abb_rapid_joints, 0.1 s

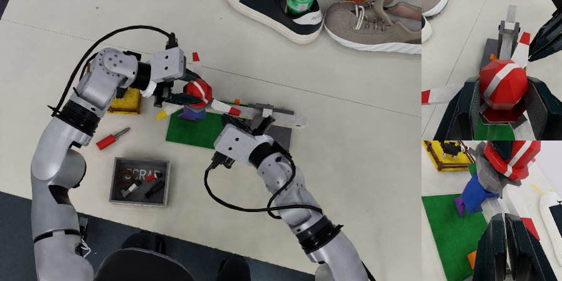R joints -51 -53 43 -13 32 24 17, 363 -11 152, 57 73 -36, 78 -35 53, 3. L joints -79 45 -48 42 -42 23 -70, 393 54 180, 22 -83 -51, -97 -26 1, 36. Camera 79 -60 947, 28 8 -96, 27 -96 0
T_ROB_R: MoveAbsJ [-51.4,-53.5,42.9,-12.8,31.6,23.9,16.9], vmax, fine, tool0;
T_ROB_R: g_MoveTo 2.7;
T_ROB_L: MoveAbsJ [-78.6,44.9,-48.3,42.3,-41.6,22.7,-69.9], vmax, fine, tool0;
T_ROB_L: g_MoveTo 35.9;

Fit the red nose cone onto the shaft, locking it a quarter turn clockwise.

T_ROB_R: MoveAbsJ [-49.8,-57.8,40.4,-20.5,34.8,27.1,14.6], vmax, fine, tool0;
T_ROB_R: g_MoveTo 3.0;
T_ROB_L: g_MoveTo 24.9;
